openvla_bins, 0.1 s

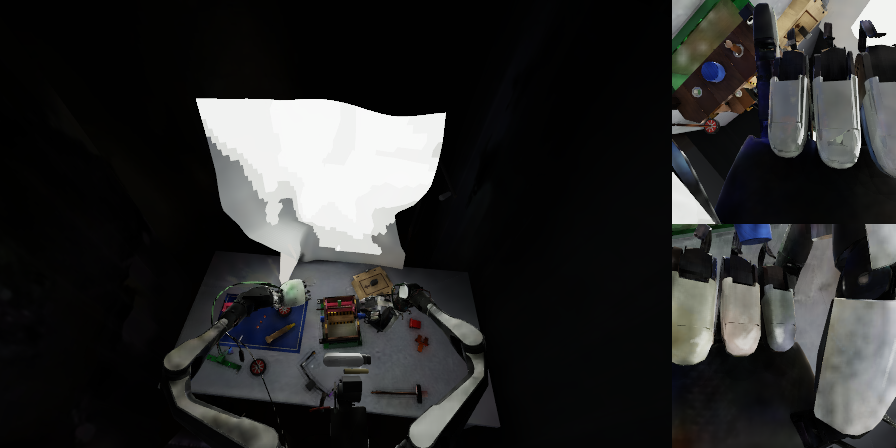R 108 329 1205, -55 -28 79, -1 -94 -34, 18, tips 44 94 68, 46 49 74, 26 76 6, 41 75 -7, 54 72 -21. L -173 291 1180, 9 72 69, 94 -29 18, 75, tips 41 -121 71, 42 -21 75, 25 -71 7, 30 -78 -18, 50 -69 -22. Camera 1209, 1 -64 -77

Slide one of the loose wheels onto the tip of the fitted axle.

128 128 128 128 128 128 0 128 128 128 128 128 128 128 128 128 128 128 128 128 128 128 124 130 131 126 126 128 218 128 128 128 128 128 128 128 128 128 128 128 128 128 128 128
